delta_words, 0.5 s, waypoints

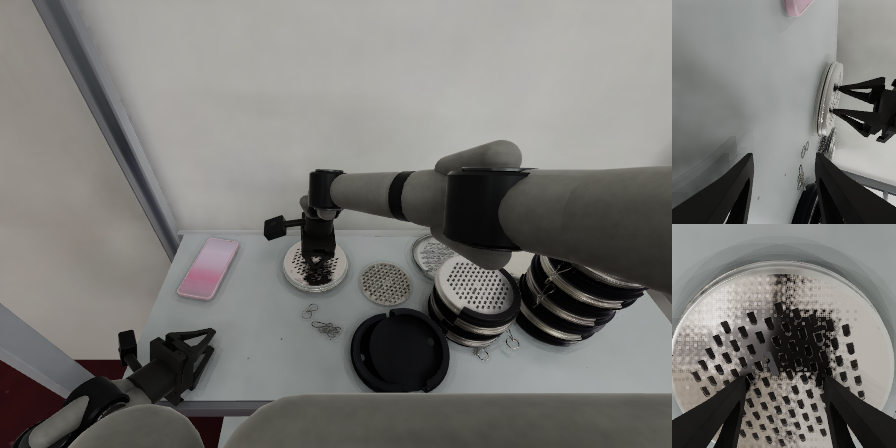R -34 581 475, -10 99 -1, -10 0 100, 49. L -219 582 273, 46 41 79, 19 -91 37, 39. Base. Camera 618, 2 71 71, 100 -2 0

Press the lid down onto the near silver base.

R right 8 up 23 near 20 tipnear 2 tipright 1 open 1 L left 3 down 3 tipleft 1 open 1 B500500500
